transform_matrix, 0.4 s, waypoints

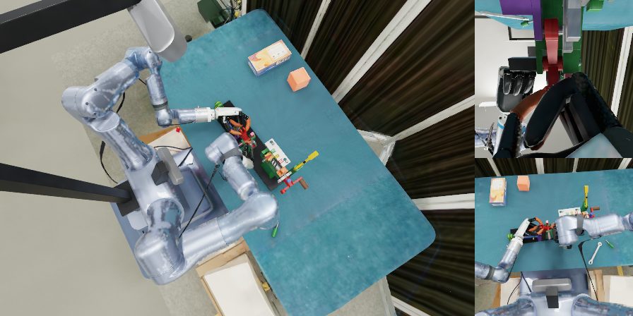R 374 -16 153, 91 33 -24, -3 -52 -85, 30, tips -37 93 115, -59 120 140, -43 77 79, -57 76 66, -73 78 56. L 379 45 155, 11 -99 -3, 99 11 1, 20, tips 12 96 116, 35 120 140, 30 83 80, 44 81 69, 59 84 56. Camera 197 -224 1051, 12 20 -97, 87 -50 0
right matrix: 0.408 -0.029 0.912 0.374 -0.785 -0.522 0.334 -0.016 0.466 -0.853 -0.236 0.153; gripper: 0.030; thumb: -0.037 0.093 0.115; index: -0.059 0.120 0.140; middle: -0.043 0.077 0.079; ring: -0.057 0.076 0.066; little: -0.073 0.078 0.056
left matrix: 0.004 0.994 0.106 0.379 0.029 0.106 -0.994 0.045 -1.000 0.007 -0.029 0.155; gripper: 0.020; thumb: 0.012 0.096 0.116; index: 0.035 0.120 0.140; middle: 0.030 0.083 0.080; ring: 0.044 0.081 0.069; little: 0.059 0.084 0.056

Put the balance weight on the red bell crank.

right matrix: 0.406 -0.032 0.913 0.373 -0.785 -0.524 0.330 -0.015 0.469 -0.851 -0.238 0.149; gripper: 0.000
left matrix: 0.003 0.994 0.106 0.379 0.030 0.106 -0.994 0.045 -1.000 0.006 -0.030 0.155; gripper: 0.000; thumb: 0.013 0.095 0.117; index: 0.035 0.119 0.140
